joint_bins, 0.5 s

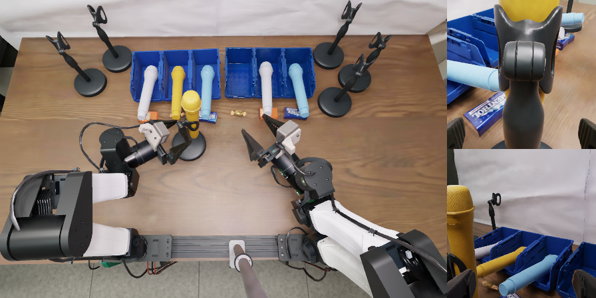R joints 23 73 8 70 -15 7, 293 -79 228, 79 61 8, 61 -78 -8, 66. L joints 2 95 17 56 56 18, 316 127 123, 56 -80 -22, -82 -58 1, 75. Camera 57 -4 791, 30 1 -95, 0 -100 -1

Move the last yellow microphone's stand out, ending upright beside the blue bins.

130 129 128 129 130 128 180 128 129 128 129 128 128 204
